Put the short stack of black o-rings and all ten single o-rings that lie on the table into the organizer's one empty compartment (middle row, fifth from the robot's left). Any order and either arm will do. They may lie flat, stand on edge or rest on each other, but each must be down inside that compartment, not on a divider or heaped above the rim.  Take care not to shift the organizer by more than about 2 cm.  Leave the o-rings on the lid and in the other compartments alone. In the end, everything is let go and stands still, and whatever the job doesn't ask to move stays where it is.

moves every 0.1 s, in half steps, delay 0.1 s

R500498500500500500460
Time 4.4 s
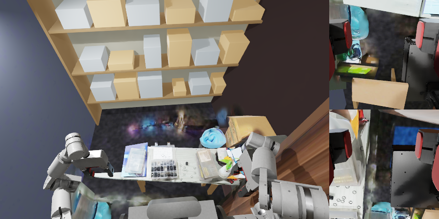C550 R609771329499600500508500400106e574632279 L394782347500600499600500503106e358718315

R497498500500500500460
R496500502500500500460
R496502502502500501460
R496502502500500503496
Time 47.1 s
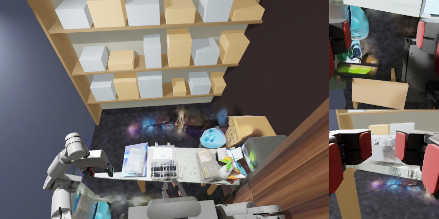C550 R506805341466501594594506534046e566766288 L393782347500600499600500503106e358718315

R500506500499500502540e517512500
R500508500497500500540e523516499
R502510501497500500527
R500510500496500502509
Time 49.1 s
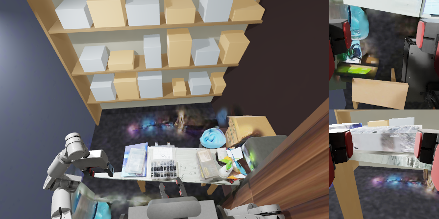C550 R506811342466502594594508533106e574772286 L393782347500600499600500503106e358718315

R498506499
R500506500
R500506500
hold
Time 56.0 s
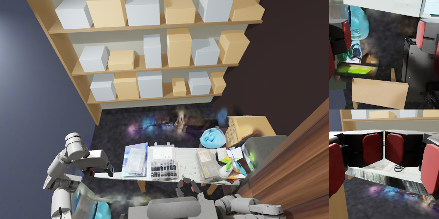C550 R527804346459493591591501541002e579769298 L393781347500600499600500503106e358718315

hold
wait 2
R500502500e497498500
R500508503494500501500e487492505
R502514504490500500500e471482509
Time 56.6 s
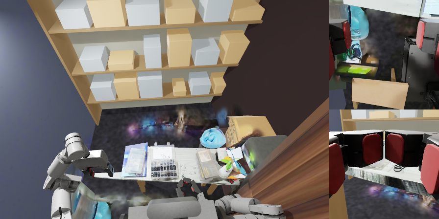C550 R527805346459495591591502541002e577768298 L393781347500600499600500503106e358718315

R505514506488500499500e461476510
R510510510491500496500e458470512
R516502516493500495500e459468510
R519494518496500495500e461470510
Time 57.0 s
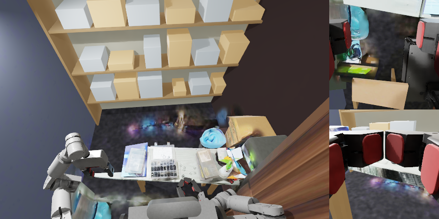C550 R529808348459503591591504541002e570763300 L393781347500600499600500503106e358718315

R519488518500500493500e469476505
R511490512e480484503
R504494505e493494500
hold
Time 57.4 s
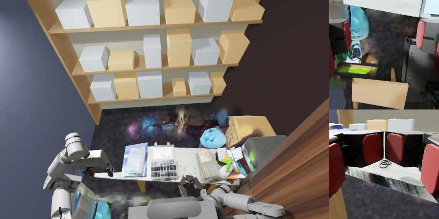C550 R532806350459504591591501541002e565759301 L393781347500600499600500503106e358718315

hold
hold
hold
R499508504500500500540
R500514507500500500540
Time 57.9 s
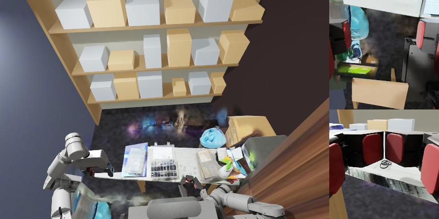C550 R532806351459504591591501541019e566759301 L393781347500600499600500503106e358718315

R499520504500500500515
R499522502498500499505e523514506
R500522503e528514510
R502522501498500499510
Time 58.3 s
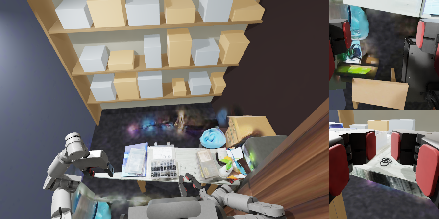C550 R531809352458503591591501542053e568760301 L393781347500600499600500503106e358718315

R500518500
R500516500
R500514500500500500511e520512502
R501512498e524512504
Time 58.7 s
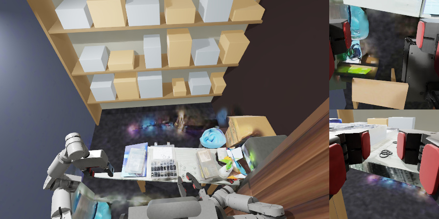C550 R531812352458503591591501542052e570762301 L393781347500600499600500503106e358718315

R501506498500500500460
R500502500500500500466
R502502501500500500493
hold
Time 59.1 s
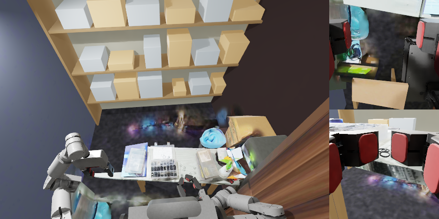C550 R530812352458503591591501542002e572763301 L393781347500600499600500503106e358718315

hold
hold
hold
R500492500
R500480500503500502500
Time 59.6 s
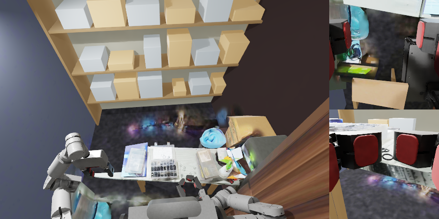C550 R531812352458503591591501542002e572763301 L393781347500600499600500503106e358718315

R497476505506500502500
R496474509506500502500
R495472511505500503500e515500518
R494472513505500503500e519502518
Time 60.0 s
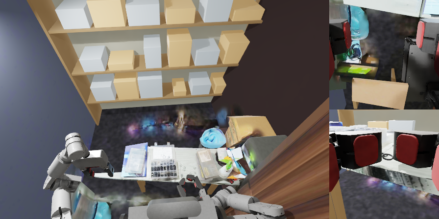C550 R530809353458500591591502542002e573763302 L393781347500600499600500503106e358718315

R498480510506498502500
R496478509
R495476511506500502500
R494472513508500503500
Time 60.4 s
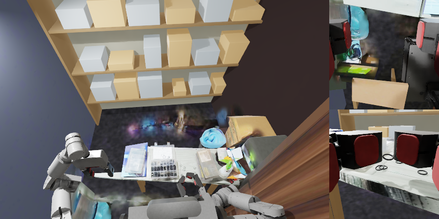C550 R530804355458496591591501542002e575763305 L393781347500600499600500503106e358718315

R494474513e512498514
R495478511503500502500e516500516
R499488504
hold
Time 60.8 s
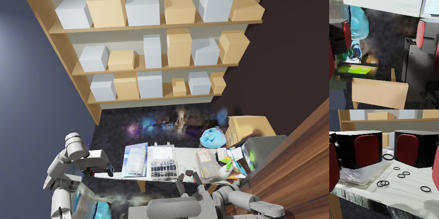C550 R529800357458493590591502542002e576762308 L393781347500600499600500503106e358718315

hold
hold
R483502510498502499500e492494504
R443510533493504495500e473476518
R392512549487504494500e453456528
